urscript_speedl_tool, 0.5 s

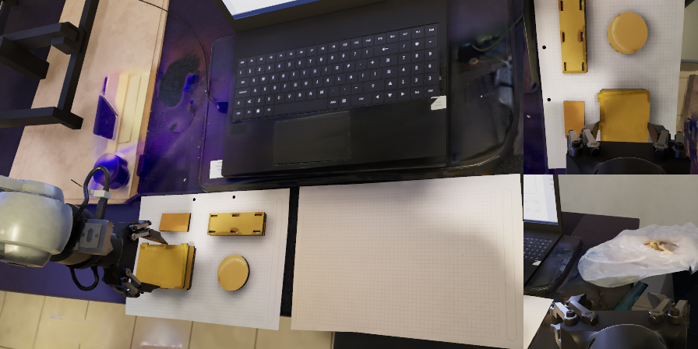R 157 539 122, -6 59 81, 100 -1 9, 89. L -564 684 156, -8 100 1, -11 0 -99, 72. Camera 716, -45 83 34, 88 48 0

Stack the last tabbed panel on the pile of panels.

speedl(in_tool([0.000, 0.000, 0.000, 0.00, 0.00, 0.00]), a=5) # right
rq_move(0) # right
speedl(in_tool([0.002, 0.001, 0.017, 0.00, 0.00, 0.00]), a=5) # left
rq_move(13) # left
